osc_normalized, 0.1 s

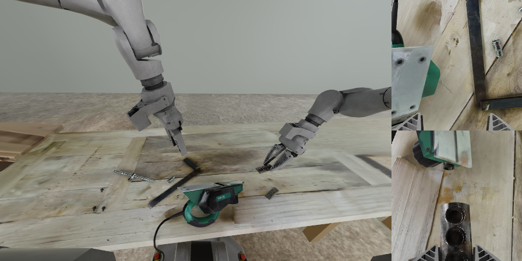R 323 -311 143, -12 48 -87, 96 27 1, 30. L 276 91 287, 14 -20 -97, 82 57 0, 59. Base. Camera -118 27 611, 84 0 -54, 1 -100 1

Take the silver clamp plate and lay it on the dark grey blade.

[0.012, -0.074, -0.110, 0.022, 0.003, -0.032, 0.70, 0.000, -0.003, -0.001, 0.000, 0.000, 0.000, 0.00, 0.000, 0.000, 0.000]
